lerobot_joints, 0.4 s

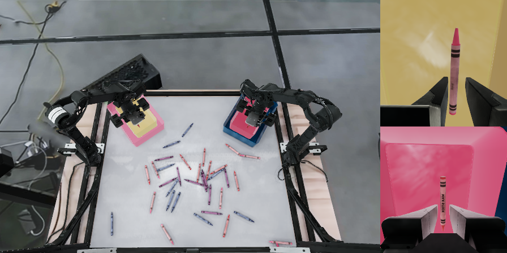R joints -53 92 49 -46 -2 -113, 205 -305 34, -1 0 -100, -52 -86 1, 17. L joints 51 96 54 -48 0 104, 209 291 33, -1 1 -100, -61 80 1, 16. Camera -296 10 1036, 42 0 -91, -1 -100 0
{"right_j1.pos": -53.2, "right_j2.pos": 92.1, "right_j3.pos": 49.3, "right_j4.pos": -45.7, "right_j5.pos": -2.1, "right_j6.pos": -112.9, "right_grip.pos": 21, "left_j1.pos": 51.5, "left_j2.pos": 96.0, "left_j3.pos": 53.8, "left_j4.pos": -48.5, "left_j5.pos": -0.1, "left_j6.pos": 103.9, "left_grip.pos": 21}

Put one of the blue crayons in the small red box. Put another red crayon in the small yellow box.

{"right_j1.pos": -52.6, "right_j2.pos": 90.3, "right_j3.pos": 50.8, "right_j4.pos": -48.4, "right_j5.pos": -1.8, "right_j6.pos": -112.3, "right_grip.pos": 20, "left_j1.pos": 51.0, "left_j2.pos": 94.1, "left_j3.pos": 55.3, "left_j4.pos": -51.3, "left_j5.pos": -0.5, "left_j6.pos": 103.4, "left_grip.pos": 20}
